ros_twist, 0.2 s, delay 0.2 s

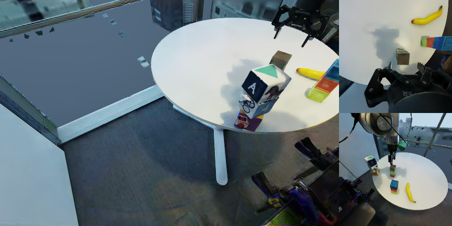R 555 -225 212, 0 -1 -100, -96 -28 0, 88. Camera 275 413 539, 56 -27 -78, -50 -86 -6

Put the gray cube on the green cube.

twist: {linear: {x: 0.000, y: 0.002, z: -0.001}, angular: {x: 0.00, y: 0.00, z: 0.00}}
gripper: {position: 0.088}
